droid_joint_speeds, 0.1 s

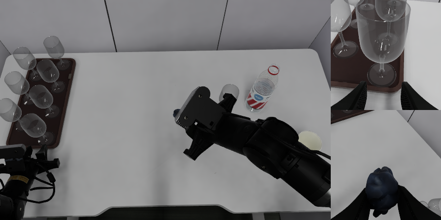R joints 46 75 -71 -6 47 -9, 263 -49 324, 54 46 -71, 78 -59 21, 28. L joints 32 97 -7 29 -56 -4, 285 380 79, 85 7 -52, 9 -100 1, 37. Camera -4 1 866, 47 0 -88, 0 -100 0

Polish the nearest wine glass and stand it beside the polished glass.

[-0.01, -0.01, -0.04, 0.03, 0.08, -0.10, 1.00, -0.01, 0.02, 0.01, -0.01, -0.01, -0.01, 0.64]
